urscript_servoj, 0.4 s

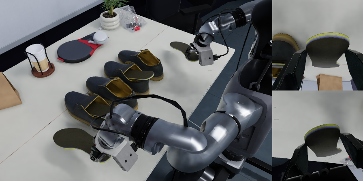R joints -110 -90 112 -30 -15 -2 66, 254 -223 106, 29 -25 -92, 64 77 -1, 55. L joints -97 98 -92 14 88 -66 15, 271 341 106, 36 1 -93, -1 100 0, 54. Camera 19 521 662, 41 -56 -72, -81 -59 0
servoj([-1.9128, -1.5658, 1.9542, -0.5264, -0.2687, -0.0368, 1.1522]) # right
rq_move(83) # right
servoj([-1.6963, 1.7031, -1.6123, 0.2461, 1.5402, -1.1514, 0.2616]) # left
rq_move(86) # left

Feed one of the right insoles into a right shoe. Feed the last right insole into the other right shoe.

servoj([-1.9342, -1.5604, 1.9402, -0.5311, -0.2417, -0.0618, 1.1729]) # right
rq_move(211) # right
servoj([-1.7221, 1.7358, -1.5914, 0.1754, 1.4657, -1.1708, 0.1710]) # left
rq_move(212) # left
